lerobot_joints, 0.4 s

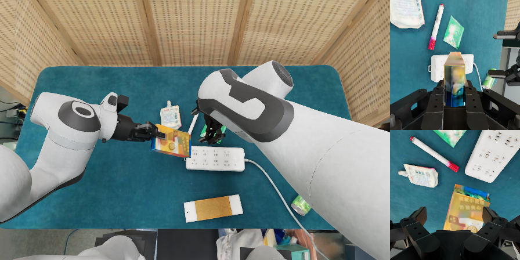R joints 21 -3 0 -142 50 136 6, 422 5 193, -6 54 -84, -94 -32 -14, 85. L joints 2 -14 2 -157 -62 124 -1, 379 132 191, 7 -73 -68, 7 -68 73, 20. Camera 146 -6 854, 37 3 -93, 7 -100 0
{"right_j1.pos": 21.3, "right_j2.pos": -2.9, "right_j3.pos": -0.5, "right_j4.pos": -142.0, "right_j5.pos": 50.2, "right_j6.pos": 136.2, "right_j7.pos": 6.4, "right_grip.pos": 100, "left_j1.pos": 1.9, "left_j2.pos": -13.8, "left_j3.pos": 1.7, "left_j4.pos": -156.8, "left_j5.pos": -61.8, "left_j6.pos": 124.3, "left_j7.pos": -1.4, "left_grip.pos": 24}

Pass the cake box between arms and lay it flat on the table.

{"right_j1.pos": 23.5, "right_j2.pos": 11.4, "right_j3.pos": 1.1, "right_j4.pos": -127.7, "right_j5.pos": 19.8, "right_j6.pos": 141.6, "right_j7.pos": 1.2, "right_grip.pos": 100, "left_j1.pos": 12.1, "left_j2.pos": -6.0, "left_j3.pos": 13.6, "left_j4.pos": -158.1, "left_j5.pos": -51.3, "left_j6.pos": 117.4, "left_j7.pos": 15.3, "left_grip.pos": 0}
